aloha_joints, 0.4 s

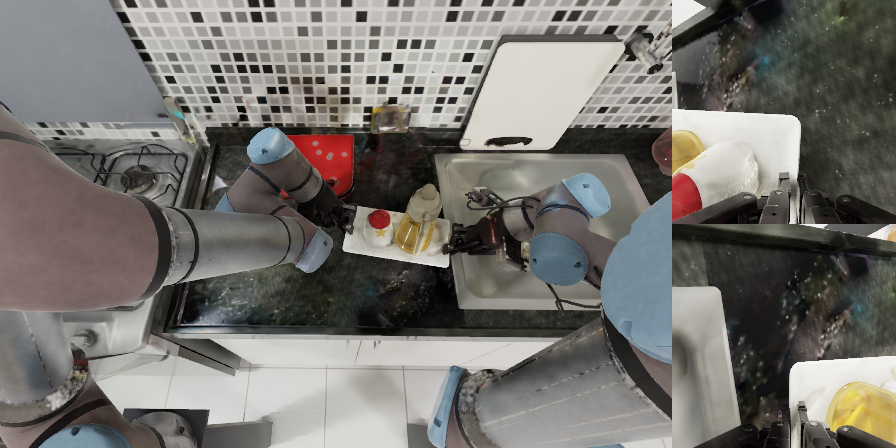R joints 62 -81 138 -136 -62 -20, 417 -258 208, 8 49 -87, 15 85 50, 8. L joints 52 -61 117 -161 -116 -32, 471 -19 207, -8 -49 -87, 14 86 -50, 8. Camera 74 -4 948, 48 1 -87, 1 -100 -1
[0.904, -1.061, 2.035, -2.803, -2.020, -0.554, 0.09, 1.086, -1.416, 2.407, -2.370, -1.077, -0.354, 0.09]

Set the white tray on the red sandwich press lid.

[0.956, -1.142, 1.988, -2.669, -2.032, -0.509, 0.00, 1.157, -1.480, 2.313, -2.253, -1.063, -0.282, 0.00]
